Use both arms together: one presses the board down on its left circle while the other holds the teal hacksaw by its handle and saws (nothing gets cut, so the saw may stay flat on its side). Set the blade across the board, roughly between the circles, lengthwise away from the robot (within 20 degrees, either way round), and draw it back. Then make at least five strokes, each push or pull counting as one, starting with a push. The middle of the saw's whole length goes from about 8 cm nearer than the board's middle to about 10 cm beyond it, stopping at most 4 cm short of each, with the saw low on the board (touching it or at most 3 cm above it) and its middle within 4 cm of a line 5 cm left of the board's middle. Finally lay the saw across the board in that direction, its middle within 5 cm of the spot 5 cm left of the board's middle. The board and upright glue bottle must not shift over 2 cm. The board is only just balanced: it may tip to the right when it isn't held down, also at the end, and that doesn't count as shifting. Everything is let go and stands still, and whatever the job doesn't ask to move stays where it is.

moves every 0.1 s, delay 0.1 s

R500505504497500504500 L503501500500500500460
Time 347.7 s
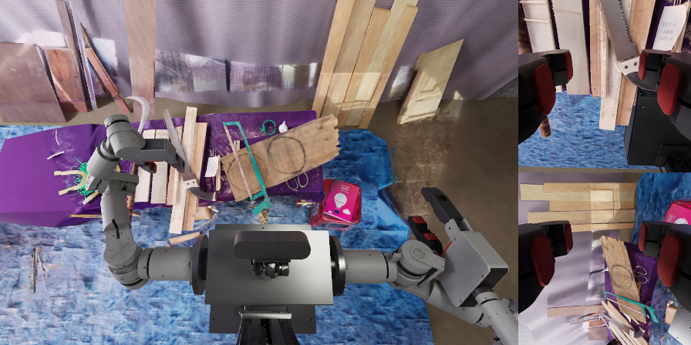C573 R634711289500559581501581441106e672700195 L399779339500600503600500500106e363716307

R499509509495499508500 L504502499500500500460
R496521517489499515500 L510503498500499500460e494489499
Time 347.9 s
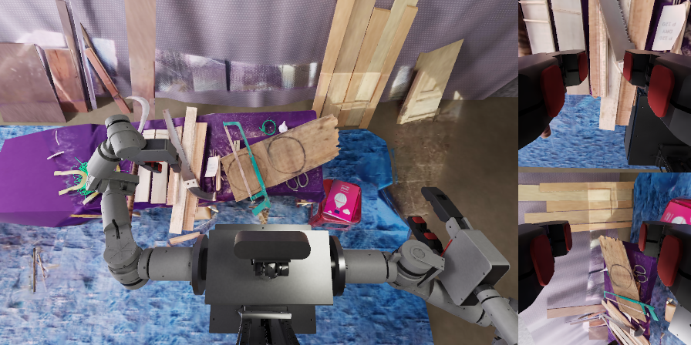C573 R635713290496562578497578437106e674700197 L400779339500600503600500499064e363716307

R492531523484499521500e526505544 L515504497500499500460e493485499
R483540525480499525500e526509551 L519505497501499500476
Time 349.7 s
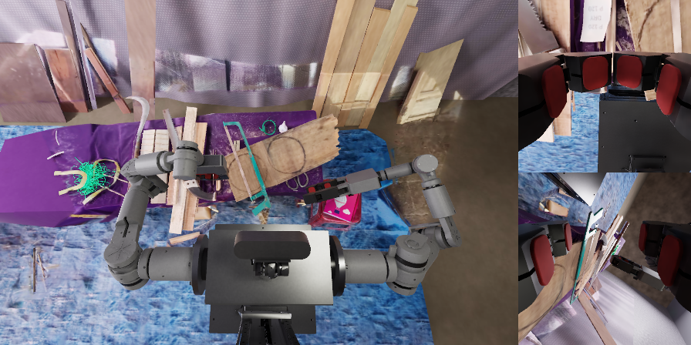C573 R549784313408535480475411462106e667744270 L449795334501600508600499500001e393723318

R449525501480501505500 L518512500e523520497
R456521499484500503500 L513511500
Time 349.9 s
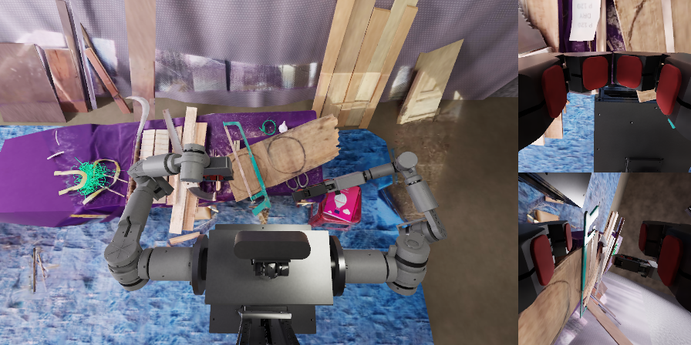C573 R542789314407530477477407473106e662748275 L453797334501600508600499500001e397725318

R463517498487500502500 L511509500501500500500
R474511499491500501500 L507507500
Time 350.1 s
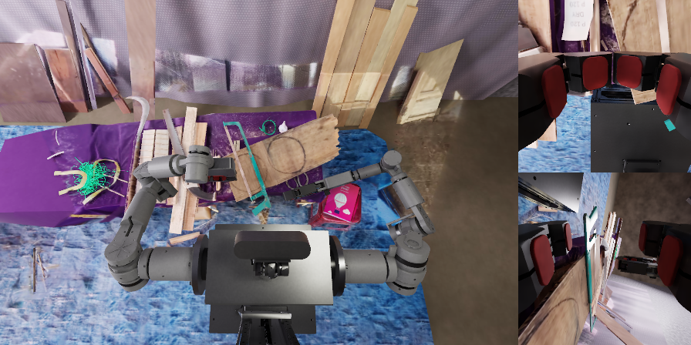C573 R533794313407526474478404484106e655752279 L455799334501600509600499500001e400727318

R483505499494500500500 L503504500e509509497
R491501499 Le508507498
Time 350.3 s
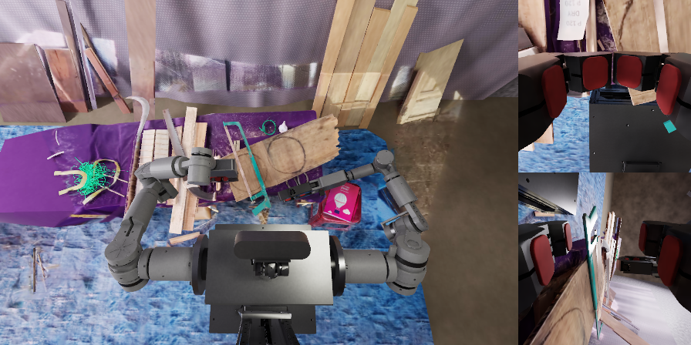C573 R529797313407524473478403490106e652754281 L457800334502600509600498500001e401728318

R496499500 L498501501
R497499500 L498501501
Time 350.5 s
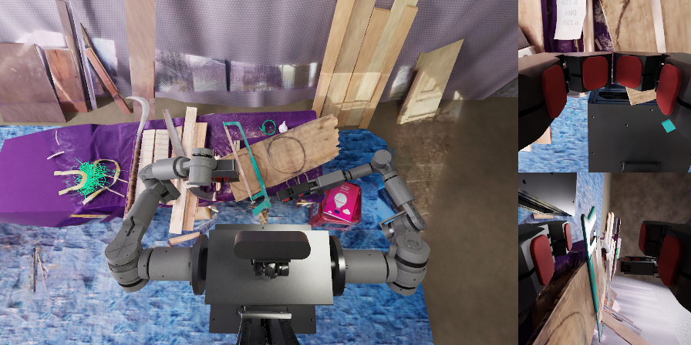C573 R528797312407524472478403491106e651754281 L458800333502600510600498500001e402730317

R498499500
R498498500
R498498500
hold
